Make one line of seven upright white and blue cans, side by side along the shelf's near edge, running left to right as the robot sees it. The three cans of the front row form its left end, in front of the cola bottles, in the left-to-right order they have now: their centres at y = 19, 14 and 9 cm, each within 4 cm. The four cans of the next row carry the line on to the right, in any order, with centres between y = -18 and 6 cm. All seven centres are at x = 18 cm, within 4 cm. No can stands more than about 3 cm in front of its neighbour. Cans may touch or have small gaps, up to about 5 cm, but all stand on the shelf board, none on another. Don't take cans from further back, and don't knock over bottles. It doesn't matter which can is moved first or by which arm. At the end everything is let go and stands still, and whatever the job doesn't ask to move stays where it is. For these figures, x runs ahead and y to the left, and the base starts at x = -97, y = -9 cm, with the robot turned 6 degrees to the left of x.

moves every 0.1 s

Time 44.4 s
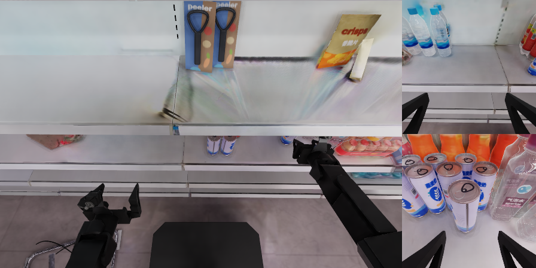C560 R595652334505546589600499495067e602596222 L437634284499535594600501501099e431588168

R493502526
R495506527
R498506529
R498504527
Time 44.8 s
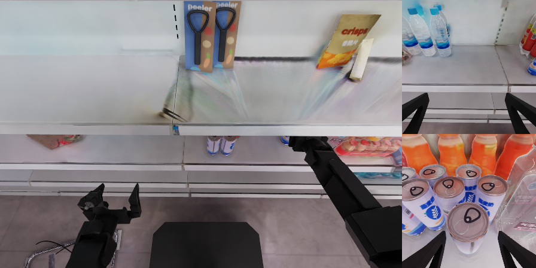C560 R594652345505546589600500495067e600597233 L437634284499535594600501501099e431588168

R498504520
R497506508500499500463
R497506500500499500463
R498506497499500499477
